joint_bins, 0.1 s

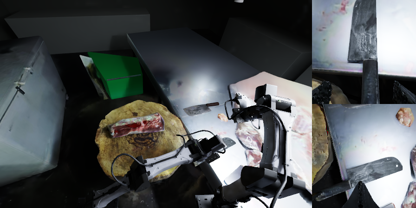R joints -21 92 114 -86 -12 -24, 331 -395 323, 47 5 -88, 10 -100 -1, 0. L joints -72 149 151 -51 -9 0, 231 -298 158, 36 -57 -74, -90 -41 -12, 65. Camera -55 24 850, 67 -3 -74, -2 -100 2

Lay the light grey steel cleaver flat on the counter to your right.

128 128 128 128 128 128 0 128 129 130 127 128 128 176
